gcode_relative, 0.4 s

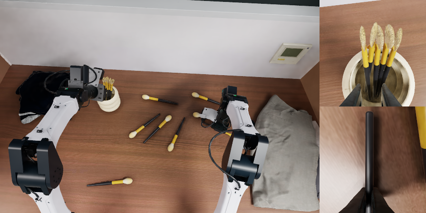R 446 -314 13, 0 1 -100, 92 -40 0, 6. L 541 221 140, 61 -13 -78, -16 -99 4, 21. Camera 65 -45 903, 47 0 -88, 5 -100 2

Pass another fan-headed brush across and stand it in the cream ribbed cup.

T1 G91 G1 X2.0 Y9.7 Z38.1 A1.2 B0.3 C-6.8 S0.0
T2 G91 G1 X-24.5 Y-1.4 Z36.9 A-5.5 B-4.7 C5.0 S21.6
